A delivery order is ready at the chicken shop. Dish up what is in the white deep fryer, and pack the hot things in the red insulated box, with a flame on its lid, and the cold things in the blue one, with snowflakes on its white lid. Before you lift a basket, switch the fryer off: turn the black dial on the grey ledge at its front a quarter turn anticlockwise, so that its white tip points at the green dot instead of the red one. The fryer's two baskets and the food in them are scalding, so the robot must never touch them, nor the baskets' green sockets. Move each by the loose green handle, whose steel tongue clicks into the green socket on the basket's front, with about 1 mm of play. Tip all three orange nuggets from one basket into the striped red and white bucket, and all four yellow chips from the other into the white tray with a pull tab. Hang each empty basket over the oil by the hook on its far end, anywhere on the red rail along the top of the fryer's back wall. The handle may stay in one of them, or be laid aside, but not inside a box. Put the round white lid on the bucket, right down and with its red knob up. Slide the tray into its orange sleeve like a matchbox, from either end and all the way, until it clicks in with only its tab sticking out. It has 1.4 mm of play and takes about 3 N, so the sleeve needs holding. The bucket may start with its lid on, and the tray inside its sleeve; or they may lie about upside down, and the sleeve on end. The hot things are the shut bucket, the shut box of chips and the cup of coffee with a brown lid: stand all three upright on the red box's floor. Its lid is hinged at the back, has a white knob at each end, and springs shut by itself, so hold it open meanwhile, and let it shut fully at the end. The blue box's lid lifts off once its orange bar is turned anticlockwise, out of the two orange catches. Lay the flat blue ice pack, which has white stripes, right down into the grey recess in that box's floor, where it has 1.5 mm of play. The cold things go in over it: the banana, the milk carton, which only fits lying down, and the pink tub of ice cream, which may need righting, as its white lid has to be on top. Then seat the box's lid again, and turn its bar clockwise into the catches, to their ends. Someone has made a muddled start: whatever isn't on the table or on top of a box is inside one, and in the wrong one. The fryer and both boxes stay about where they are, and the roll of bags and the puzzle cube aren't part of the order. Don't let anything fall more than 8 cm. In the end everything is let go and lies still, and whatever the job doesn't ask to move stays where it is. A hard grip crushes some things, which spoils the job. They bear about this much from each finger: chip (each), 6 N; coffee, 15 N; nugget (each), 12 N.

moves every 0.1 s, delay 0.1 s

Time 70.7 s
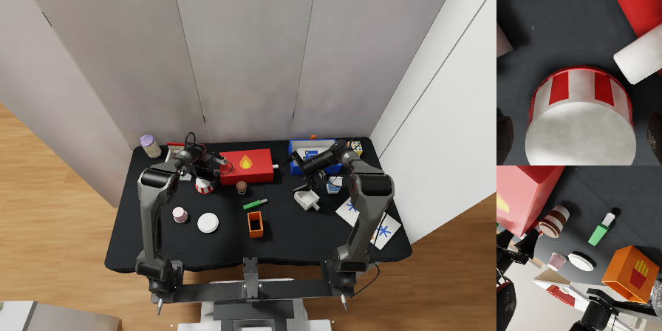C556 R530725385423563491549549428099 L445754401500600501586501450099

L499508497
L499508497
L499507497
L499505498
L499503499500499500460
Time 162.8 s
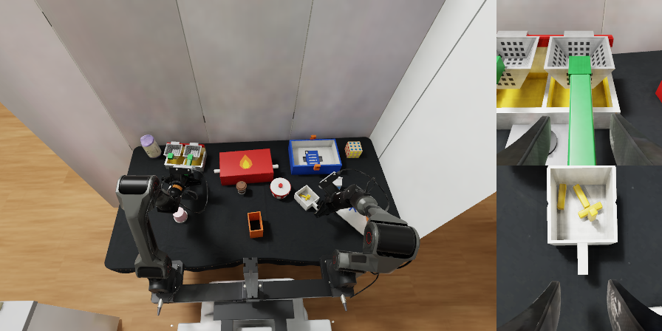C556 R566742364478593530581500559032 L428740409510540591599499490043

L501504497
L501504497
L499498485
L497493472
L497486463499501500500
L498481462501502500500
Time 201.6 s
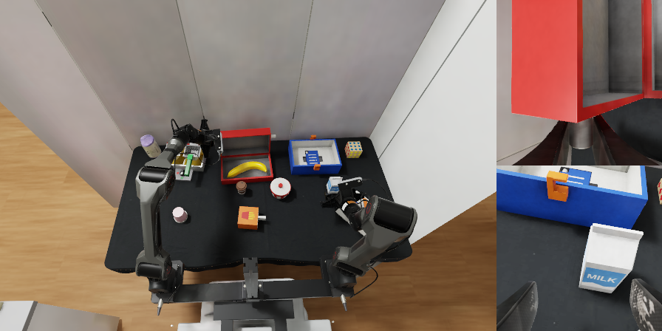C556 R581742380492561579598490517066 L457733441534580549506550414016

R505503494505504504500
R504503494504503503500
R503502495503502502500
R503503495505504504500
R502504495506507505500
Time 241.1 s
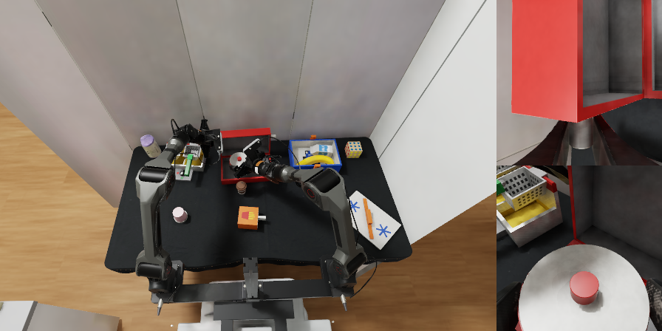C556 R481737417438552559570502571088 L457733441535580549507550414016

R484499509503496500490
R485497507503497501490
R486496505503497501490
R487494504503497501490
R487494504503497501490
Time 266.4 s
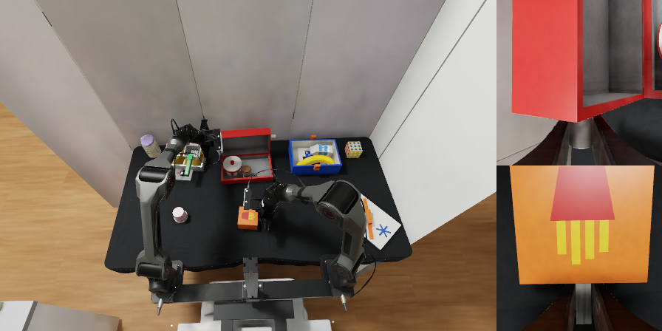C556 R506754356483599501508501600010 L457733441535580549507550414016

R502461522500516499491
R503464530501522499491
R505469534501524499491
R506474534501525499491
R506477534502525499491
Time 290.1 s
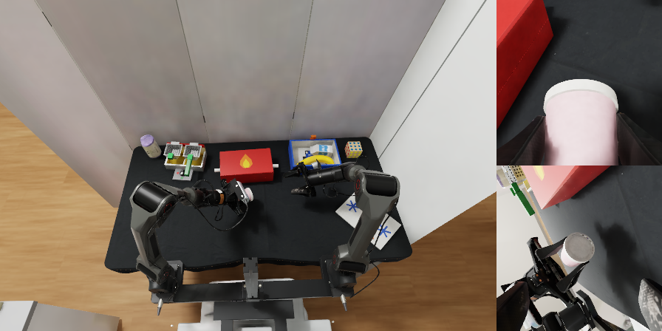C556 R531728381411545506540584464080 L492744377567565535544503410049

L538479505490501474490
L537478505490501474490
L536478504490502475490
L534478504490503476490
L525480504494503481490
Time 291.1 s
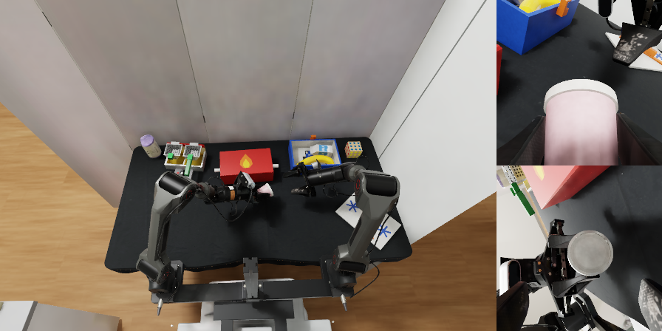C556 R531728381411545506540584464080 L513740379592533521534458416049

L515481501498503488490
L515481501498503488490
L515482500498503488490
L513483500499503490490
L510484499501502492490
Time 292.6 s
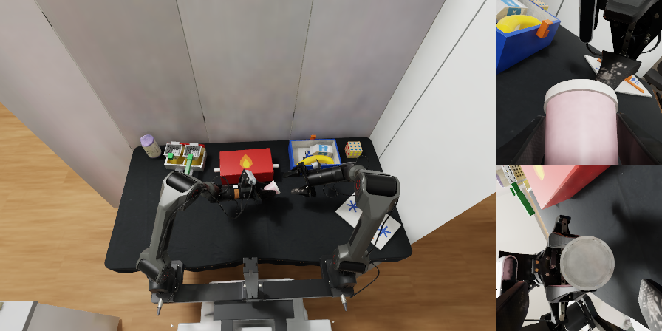C556 R531728381411545506540584464080 L519736380596520517525449417049

hold
hold
hold
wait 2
R490505500500499498500
R481509500
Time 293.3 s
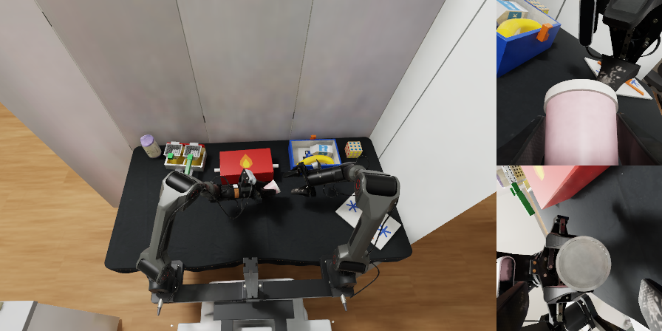C556 R531728382411545506540584464080 L519735380596520517525450417049

R483509500
R482510501
R483510502
R483510502
R486508501
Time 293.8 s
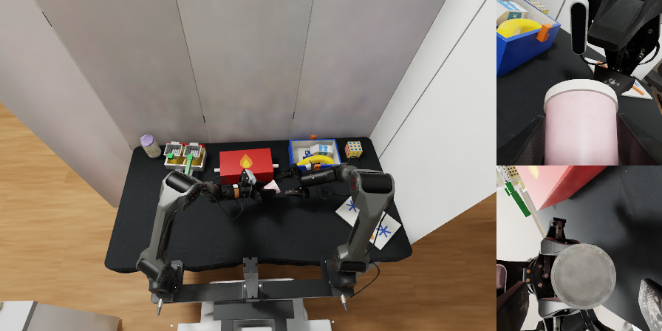C556 R524732382411546506541584464080 L519735380596520517525450417049

R488507501
R490506500
R490506500
R490506500
R490506500
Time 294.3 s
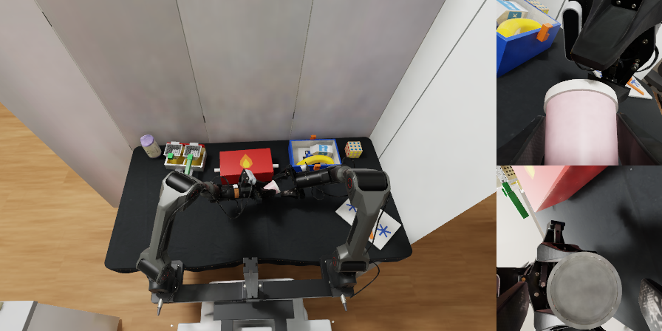C556 R521734382411546506541584464080 L519735380596520517525450417049

R492505500
R495503500
R497502500
R498502499
R498502499
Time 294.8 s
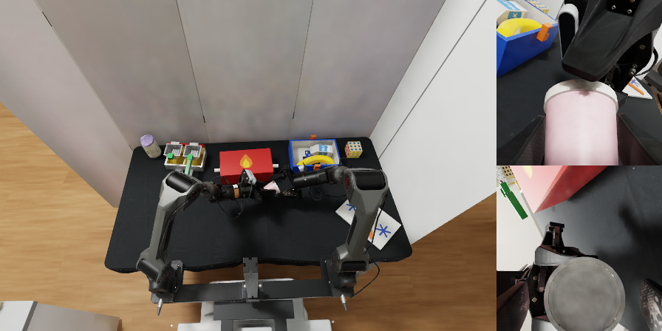C556 R519735382411546506541584464080 L519735380596520517525450417049

R498502499
R498502499
R499501500500499499460
R499500500500499499460
R500500500500499499460
R500500500500500499460
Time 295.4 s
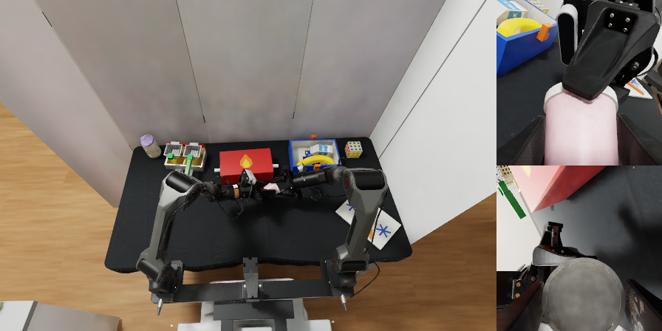C556 R519735382412547506542584464056 L519736380596520517525450417049

R500500500500500500460
R500500500500500500460
hold
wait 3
L500500501500500500523
L500500500500500500524
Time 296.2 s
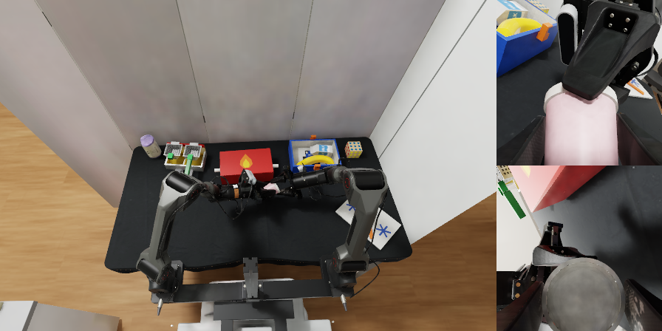C556 R519735382412547506542583464056 L519736380596520517525450417053

L500500500500500500519
hold
hold
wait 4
L486498499
L472495497
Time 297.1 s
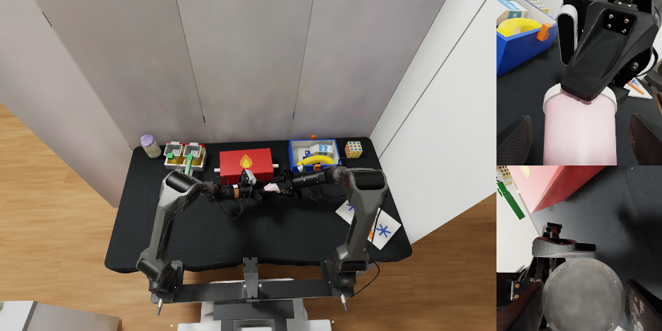C556 R519735382412547506542583464056 L519735380596520517525450417071

L461493495500499502500
L456492494501498503500
L469494494
R503498505504498498490 L469493495501495505500
R506497510507496496490 L465491496501490509500
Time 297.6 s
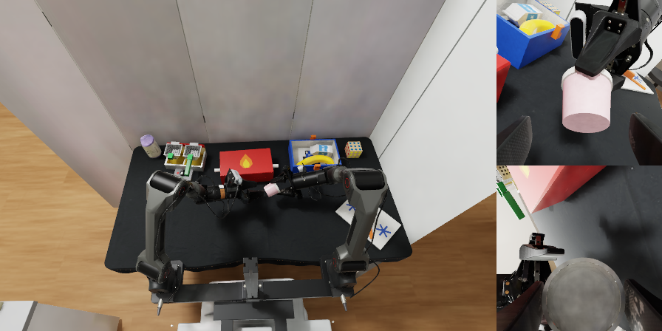C556 R519735382412547506543583465056 L504732379595523522530451419071

R507497511507496496490 L469493497501490509500
R511496517510494494490 L467495500501487511500
R515495523514493491490 L463495503502484513500
R519493528517492489490 L458494503502481515500
R521494530518491488490 L456494503502479515500
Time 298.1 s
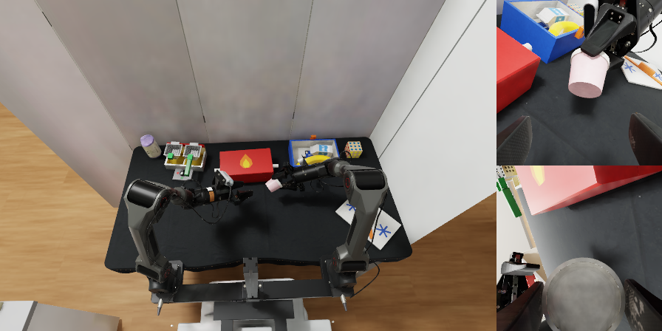C556 R521733388415553505551584481056 L492726377587534537549459423071

R523495531518491487490 L455493502502478514500
R523496531518492487490 L454493501501478514500
R523496530517492487490 L454492500500479513500
R523496530516493487490 L455492498500480512500
R518498523512495490490 L467496497499486509500
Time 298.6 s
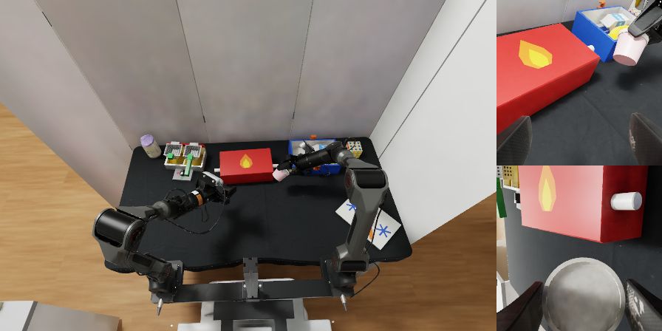C556 R529730401424565508565575513056 L472719377562546563578475442071

R517498522511496490490 L467496496498486508500
R517498524512495489490 L463493495498485508500
R516497523511496490490 L465494494498486508500
R517497523512496490490 L463494493497486508500
R517497523512496490490 L462492491497486507500
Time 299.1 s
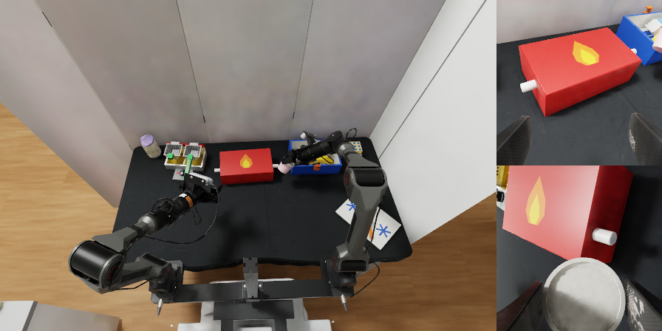C556 R534729407431571511571565528056 L459714375546550573589482457071

R518497525512496490490 L459491490496485506500
R519497526512496489490 L458490489495485506500
R519497525512497489490 L457490488495485506500
R519497525512497489490 L457487488495486505500
R514498520509498492490 L470490492497490503500
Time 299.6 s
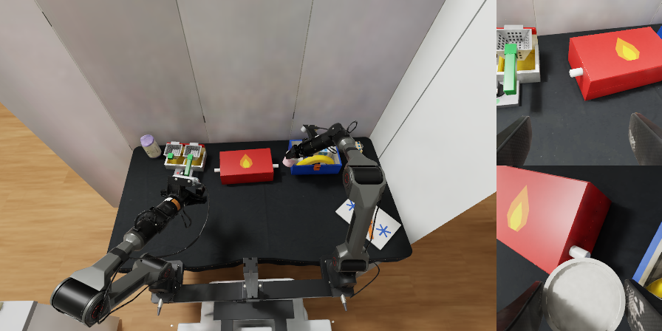C556 R539727415439578515575549545056 L442708370524556579597489478071

R514498520509498492490 L472489490497491503500
R515498522510497491490 L469486488496490503500
R517497525512496490490 L463483486496488504500
R514497520510498492490 L473488489496491503500
R514498520510498492490 L474488487497491503500
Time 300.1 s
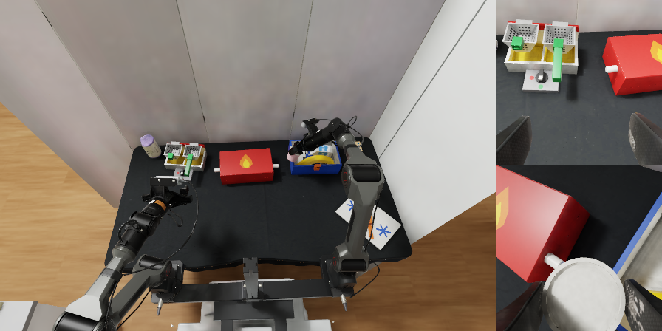C556 R543727421446582519575537554056 L430703365512559580599492491071

R515498522510498491490 L470486484497490503500
R516498525511496490490 L465483482497488504500
R513498520509498492490 L475487486497491503500
R513499520509498492490 L478488486497492503500
R513500521510497492490 L479490487497492503500
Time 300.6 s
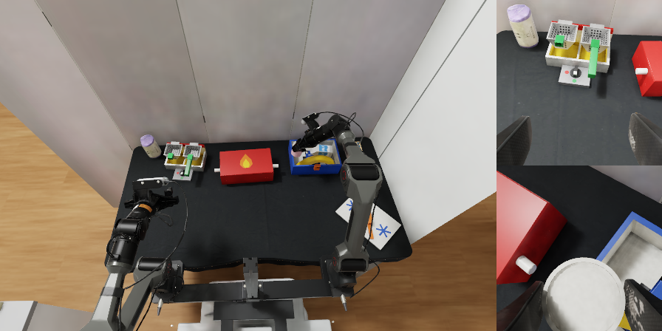C556 R547727427453585524574524563056 L419696359499560580600495505071

R513500522510497491490 L479489486498492503500
R512499520509498492490 L482490488498493503500
R509498516508499494490 L488493492498495502500
R509500515507499495490 L494496496499497501500
R508502516507499495490 L497498498
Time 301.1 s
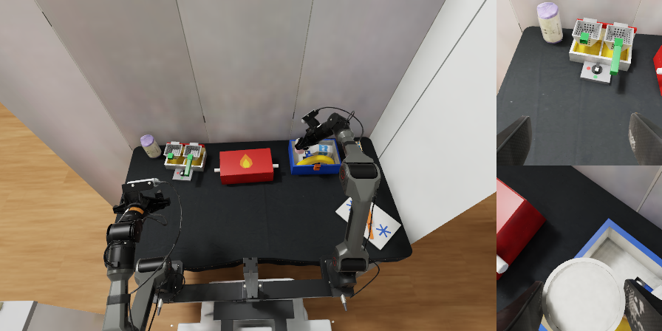C556 R551728431459587529572512568056 L413692354490561578599499514071

R508503516507499495490 L498499499
R508503515507500496490 L497499499
R508502515507500496490 L497500499
R507501514506500496490 L498499500
R507501514506500496490
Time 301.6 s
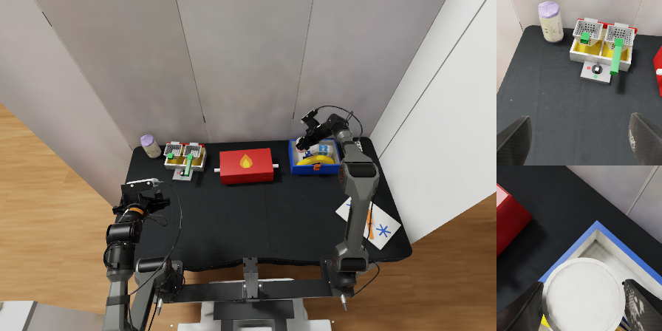C556 R552731434462587531570505571056 L413692354489561578599498515071

R506499512505500497490
R504497510505501498490
R503496509504502499490
R503496509504502499490
R503496508504502499490
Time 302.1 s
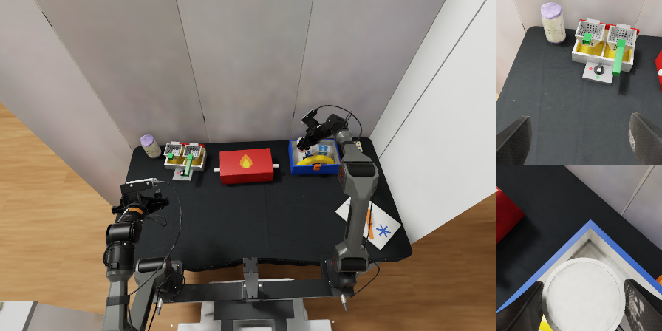C556 R553732435464587532569502573056 L412692354488561578599499515071

R503496508504502499490
R502496506503501500490
R501497504
R500498502
hold
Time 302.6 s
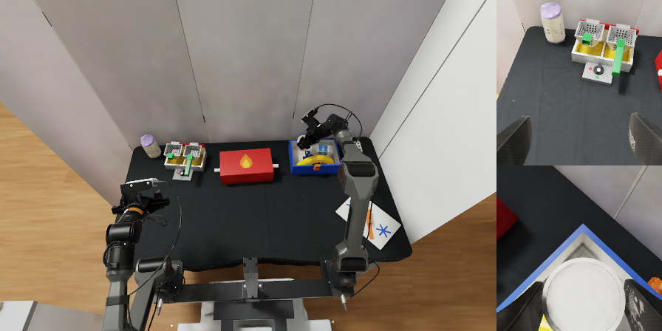C556 R554731437465587535570499572056 L412692354489561578599499515071

hold
hold
R501507500
R501513500
R501522500
R500529498
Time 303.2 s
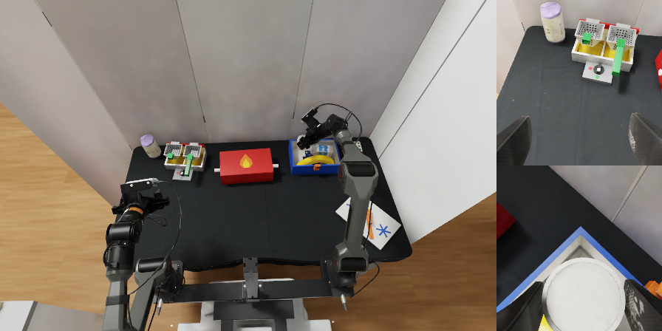C556 R554733438464586536569498572056 L412692354489562578599499515071

R500524497
R500521498
R500519498
R500519498
R500515497
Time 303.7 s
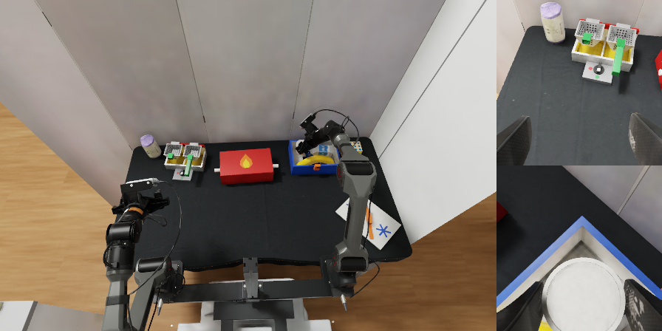C556 R554741438464586536569498573056 L412692354489562578599499515071

R500513497
R501512498
R501513498
R501513497
R501513496
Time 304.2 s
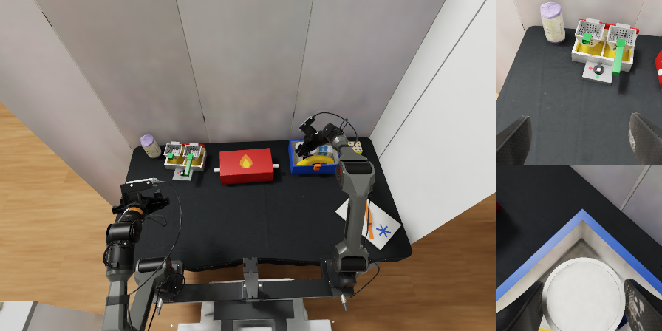C556 R553745438464586536569498573056 L412692354489562578599499515071

R501512497
R501510497
R501507497
R501505496
R501504496
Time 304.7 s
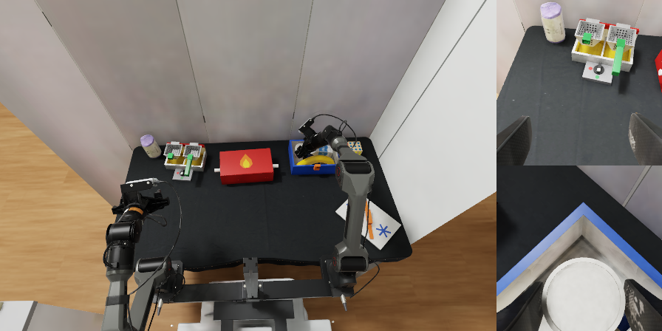C556 R553747438464586536569498573056 L412692354489562578599499515071

R501504496
R501504497
R501503498
R501502499
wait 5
R500500499500500500514
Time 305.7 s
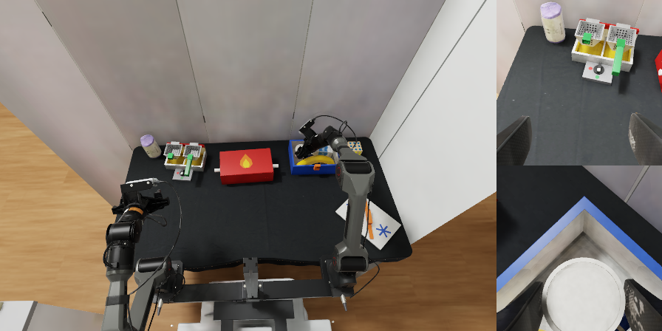C556 R554748437464586535569499572056 L412692354489562578599499515071

R500500499500500500512
R500500499500500500509
hold
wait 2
R505487495
R510475490
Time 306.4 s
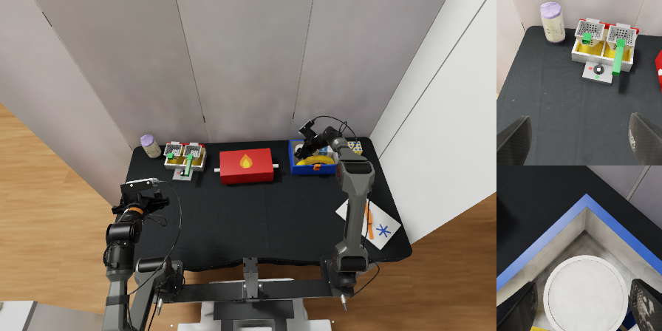C556 R554749437464587535569500572066 L412692354489562578599499515071

R515466484
R517462480500501500500
R520469472497502501472
R522478466495503501472
R523483463494504501485
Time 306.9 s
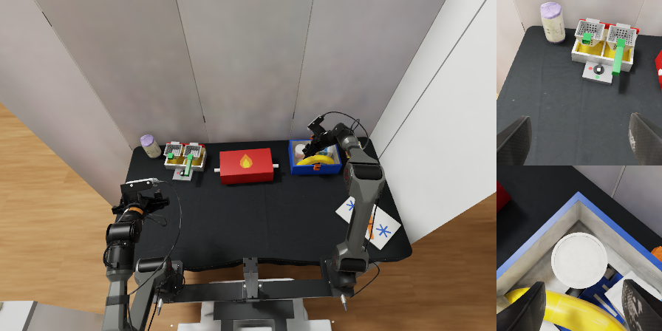C556 R561736431464586537571500570047 L412692354489562578599499515071

R524488462494505502500
R524490462494506502500
R524492461494506502500
R515494473495504501500
R514495472495505501500
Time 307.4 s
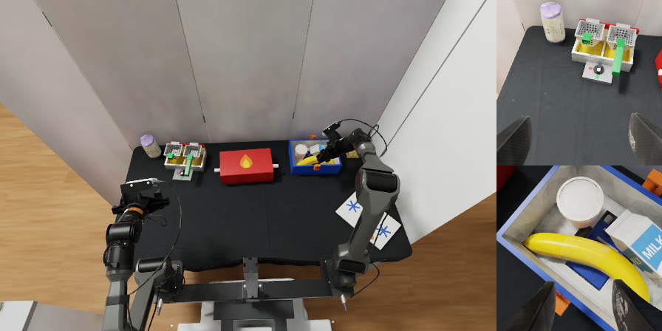C556 R572731417466588534578506563039 L412692354489562578599499515071

R516496468495506501500
R521498461494508502500
R517498471496505501500
R516499471496506501500
R517499468496507500500
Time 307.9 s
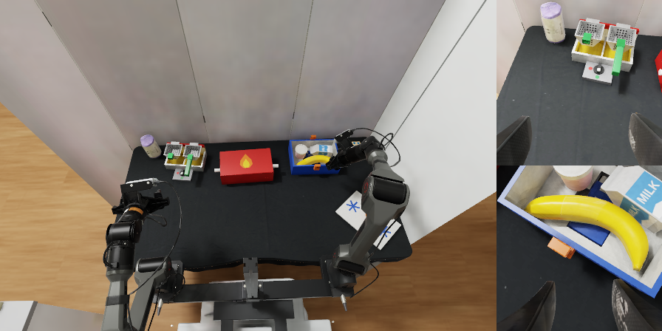C556 R580730404468589533584510554039 L412692354489562578599499515071

R520500462496508500500
R515499472497506500500
R516500472497506500500
R518501468497507499500
R521502462496509499500
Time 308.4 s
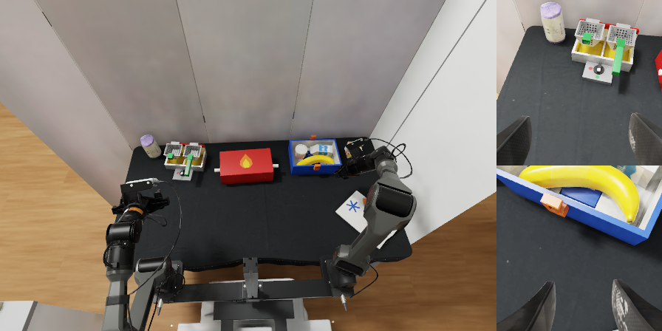C556 R587730393471590533589512544039 L412692354489562578599499515071

R515502472497506499500
R516502472497507499500
R518503468497509498500
R521504462497510497500
R515503471498507498500
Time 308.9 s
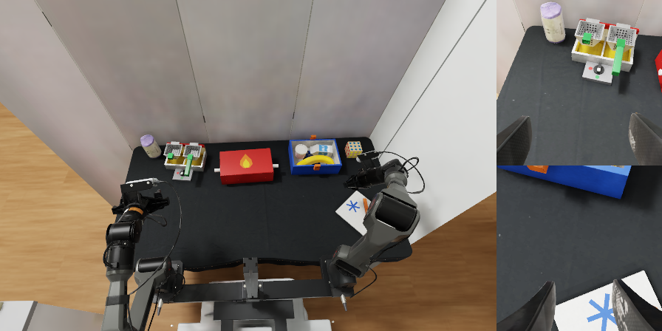C556 R595731380476591533594513531039 L412692354489562578599499515071

R516504472498508497500
R519505469498510496500
R522506464498512495500
R517504473498508496500
R517507473498509496500
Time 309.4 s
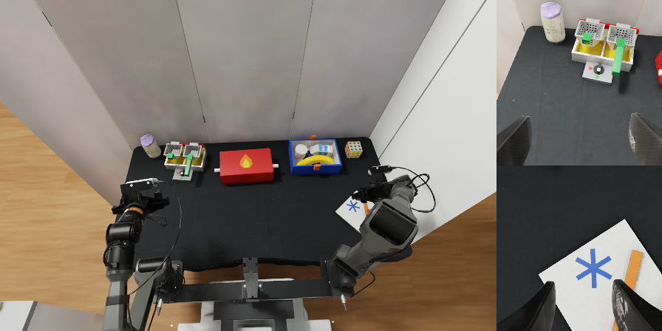C556 R604733367486593534598510515039 L412692354489562578599499515071

R518509472498510495500
R518510470498511495500
R516508475499508495500
R513509482499506496500
R510511486499505496500
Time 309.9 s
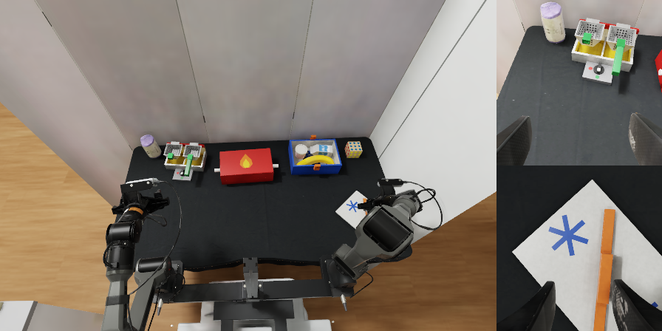C556 R610736357495594534600505502039 L412692354489562578599499515071

R508511490499505497500
R507509492499504498500
R506507494500503498500
R505507494500503499500
R504508494
